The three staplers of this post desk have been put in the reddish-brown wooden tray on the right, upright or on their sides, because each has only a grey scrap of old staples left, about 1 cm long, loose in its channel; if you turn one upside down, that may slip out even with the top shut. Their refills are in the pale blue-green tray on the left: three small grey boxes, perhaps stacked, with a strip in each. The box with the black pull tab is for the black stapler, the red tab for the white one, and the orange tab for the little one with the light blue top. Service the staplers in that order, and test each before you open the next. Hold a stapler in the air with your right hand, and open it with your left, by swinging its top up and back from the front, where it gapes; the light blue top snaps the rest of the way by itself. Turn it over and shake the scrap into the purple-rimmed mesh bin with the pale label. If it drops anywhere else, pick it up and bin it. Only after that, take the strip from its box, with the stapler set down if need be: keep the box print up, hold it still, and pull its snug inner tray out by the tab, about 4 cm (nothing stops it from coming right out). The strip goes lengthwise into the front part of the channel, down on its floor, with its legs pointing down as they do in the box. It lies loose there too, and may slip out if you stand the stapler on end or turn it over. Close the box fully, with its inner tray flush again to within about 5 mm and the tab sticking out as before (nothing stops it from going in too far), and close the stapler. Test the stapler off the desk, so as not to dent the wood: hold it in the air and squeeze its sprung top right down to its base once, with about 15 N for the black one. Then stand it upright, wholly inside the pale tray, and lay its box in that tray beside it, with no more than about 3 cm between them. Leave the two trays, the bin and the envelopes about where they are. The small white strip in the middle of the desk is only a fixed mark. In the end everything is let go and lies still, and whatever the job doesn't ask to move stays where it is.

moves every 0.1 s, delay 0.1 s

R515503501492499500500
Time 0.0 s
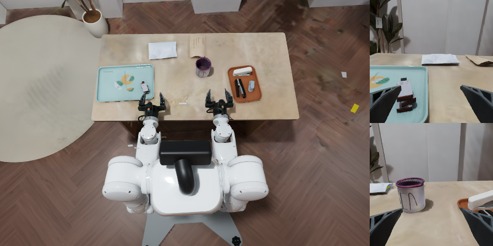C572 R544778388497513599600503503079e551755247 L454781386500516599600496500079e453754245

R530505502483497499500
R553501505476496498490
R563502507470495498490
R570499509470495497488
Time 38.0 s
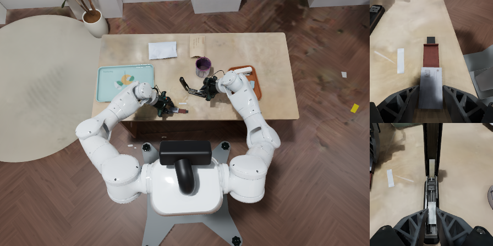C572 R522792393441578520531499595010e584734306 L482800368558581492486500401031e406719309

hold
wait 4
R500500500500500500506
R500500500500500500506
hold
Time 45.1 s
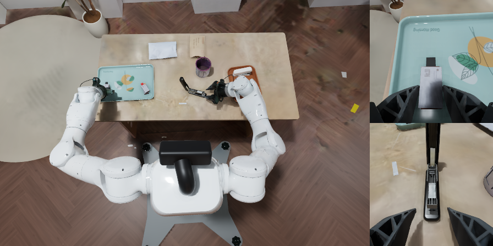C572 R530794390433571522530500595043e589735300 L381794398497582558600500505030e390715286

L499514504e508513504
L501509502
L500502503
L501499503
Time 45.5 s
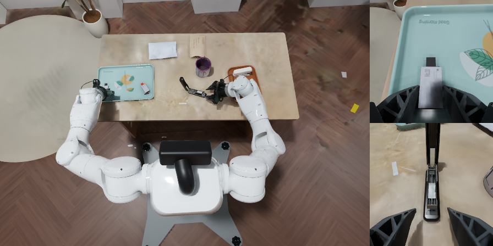C572 R530794390433571522530500595043e589735300 L381799399496581558600501506030e392719288

L501499502
L501499502
L501499502
L501499502
L501499502
L501499501
R494509502 L501498501501500499514
R487518505 L501497501501500499512
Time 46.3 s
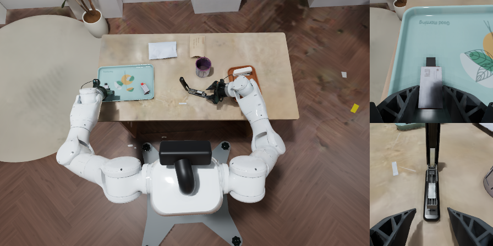C572 R530794390433571522531499595043e588735301 L381799399496581558600500506032e392719287

R486518503 L501481497501500500509
R489513502 L501466492
R495506502 L520457490504509500500
R498502500 L541456489506519500500
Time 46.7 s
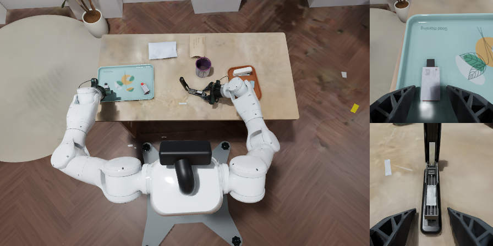C572 R525800392433571522530500595043e584736303 L384789396499580560600500502042e388713282

R501500500500500501474 L555460489508524499492
R501500500500500501474 L558465491508526498492
R501501500500500500484 L560468490508527498489
R500501499500500500489 L559467491508527497494
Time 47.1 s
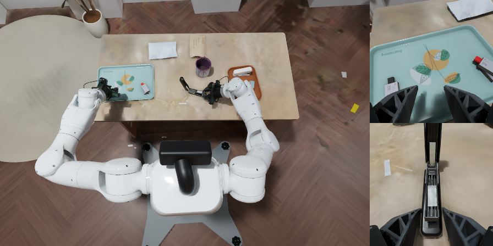C572 R525800392433571522530499595028e584736303 L404776392521574564595500470033e383705276

R500489499500500500489 L559467490507527496492
R500478499500500500489 L558466492507526496494
R490464493502493510490 L558465492507526495492
R479457485503486518490 L560465492507526494494
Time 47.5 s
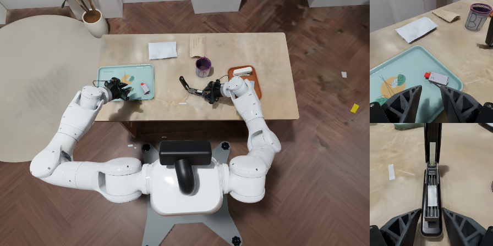C572 R523795390430569520528501596028e585736302 L428764388549566557576499436023e382702276

R477459480504483522490 L560465492507526493492e508518514
R475460479504482523490 L560464492506526493494e511522520
R479469483503486519490 L558463494505526492492
R483475489503489515490 L558462494505526492495
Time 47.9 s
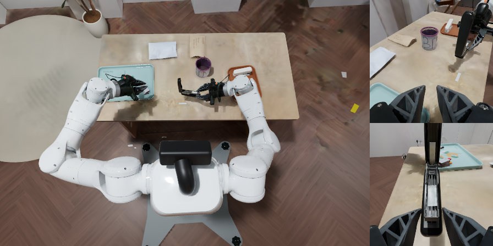C572 R513778381410544502503501600028e584736303 L453751383573557537546499411014e386708283

R492487495501495508490 L556464494504525491495
R497494501500499503490e505493504 L555465494503525491500
R500497502e509492503 L541473497502518494500
R502501500 L529479499502512496500
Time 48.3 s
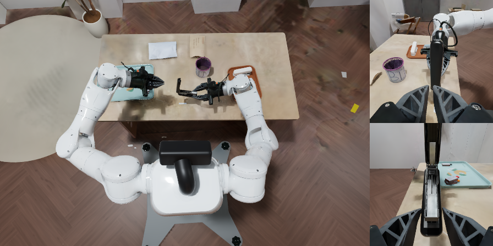C572 R510773379406534496496500600028e583735305 L476739379588547509511498401005e394714297

L513489500502506498500
L504495501
L499498501
L500498500
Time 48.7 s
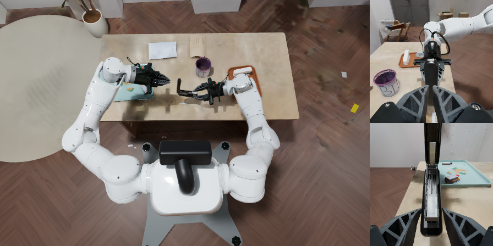C572 R510774379406534496496500600028e583734306 L481735379590544503504500400005e397715302

L500498500
L500498500
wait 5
L514500501500500503500
L528501501499500506500
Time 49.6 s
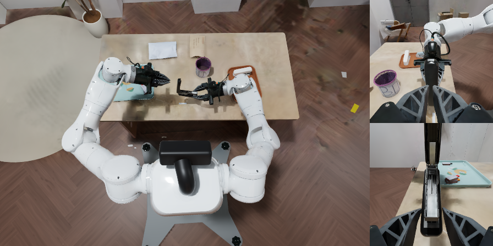C572 R510774379406534496496500600028e584734306 L482735379589545504504500400005e398714303

L543501499499501510500
L548501500500501514500
L551507500501501515500
L549515500500501516500
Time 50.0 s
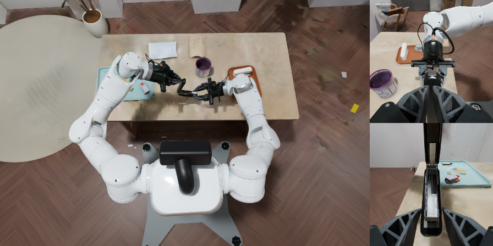C572 R510774379406534496496500600028e584734306 L500737380579561504505500400005e407713313

L543527499499501516500
L538533500500501516500
L528541500499501516500
L521545499499500516500
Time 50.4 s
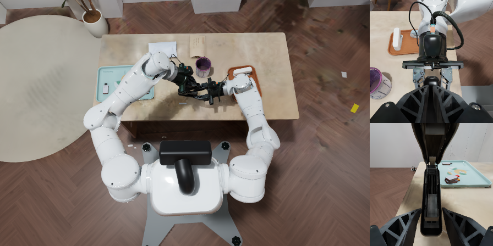C572 R510774379406534496496500600029e584734306 L516750380563578502503500400005e419712323

L510538500500500513500
L505530499500500510500
L500522501499499507500
L501518499499500505500
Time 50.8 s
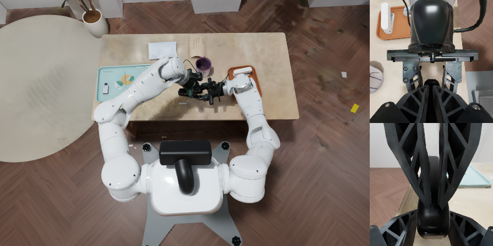C572 R510774379406534496496500600029e584734306 L518761380551586502504500400005e426712326

L499510500
L500504500
L494492500500500501513
L488483500500500502513
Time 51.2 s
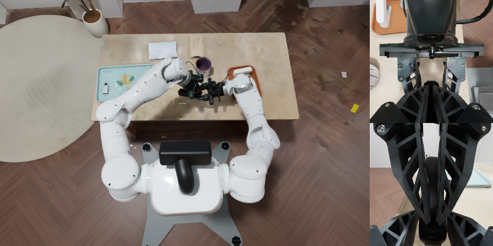C572 R510774379406534496496500600029e584734306 L518764380548588501503499400010e426711327

L477487501500500504520
L469497500500500506513
L465506499500500507520
L467508498500500506514
